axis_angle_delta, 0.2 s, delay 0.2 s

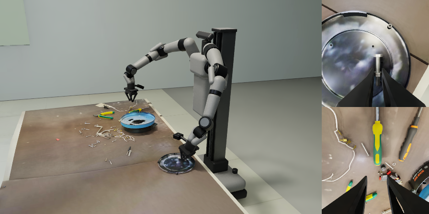R 400 -367 109, 2 0 -100, -34 94 -1, 33. L 325 429 20, 18 -39 -91, -91 -42 0, 14. Camera 923 1697 825, -33 -88 -34, -94 35 0

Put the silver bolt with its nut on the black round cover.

right gripper: 3.5
left position: 0.1 0.0 0.1; rotation: 0.86 0.49 -0.15 0.3; gripper: 2.9
